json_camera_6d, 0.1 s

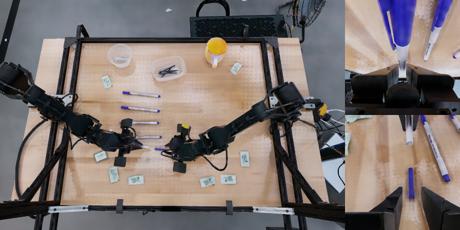R -20 134 946, -76 12 64, 10 -95 30, 20. L -130 122 939, 76 27 60, 10 -95 29, 8. Camera 972, -1 -31 -95
{"right": {"position": [-0.020, 0.134, 0.946], "rotation": [-0.646, -0.296, -0.704, 0.103, -0.947, 0.304], "gripper": 0.020}, "left": {"position": [-0.130, 0.122, 0.939], "rotation": [-0.646, 0.159, 0.747, 0.105, -0.950, 0.293], "gripper": 0.008}}

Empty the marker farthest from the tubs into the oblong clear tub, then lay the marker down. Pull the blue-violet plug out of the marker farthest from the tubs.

{"right": {"position": [-0.021, 0.133, 0.944], "rotation": [-0.633, -0.302, -0.713, 0.104, -0.946, 0.308], "gripper": 0.021}, "left": {"position": [-0.129, 0.122, 0.939], "rotation": [-0.644, 0.159, 0.748, 0.104, -0.951, 0.292], "gripper": 0.000}}
